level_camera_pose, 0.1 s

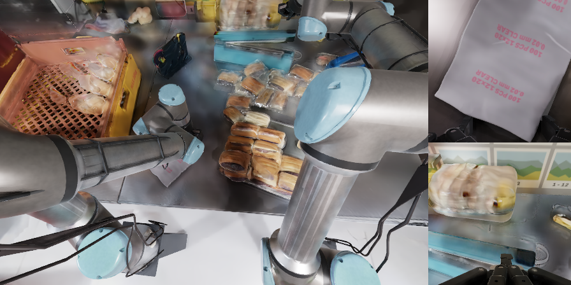R 281 469 797, 2 77 64, 100 0 -3, 0. L -156 753 386, 0 100 0, -95 0 31, 87. Camera 757, -5 90 44, 100 5 0
R570617449502577564600500497000 L461688347500600500405500531087

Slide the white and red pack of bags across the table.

L469688329500600500420500560087
